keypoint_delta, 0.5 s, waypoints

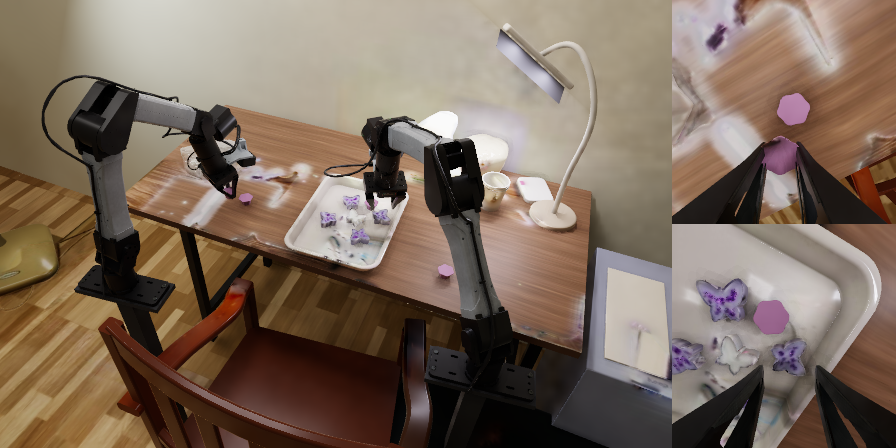R 132 815 1005, -1 99 15, 100 -1 9, 53. L -273 821 1062, 22 97 14, 60 -2 -80, 32. Camera 872, 1 66 75, 100 -2 0

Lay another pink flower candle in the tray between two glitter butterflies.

R531440458489500503507500505 L569450499495501510509499494
